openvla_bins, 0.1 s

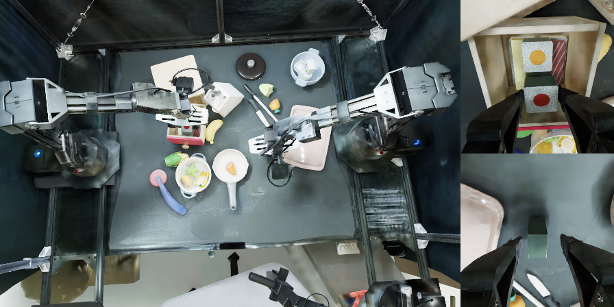R 131 -13 969, -1 23 97, -99 11 -4, 41. L -142 -90 942, 1 14 99, 100 7 -2, 36. Camera 981, -1 -23 -97

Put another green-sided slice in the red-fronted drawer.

128 128 128 128 128 128 179 128 127 128 128 128 128 0
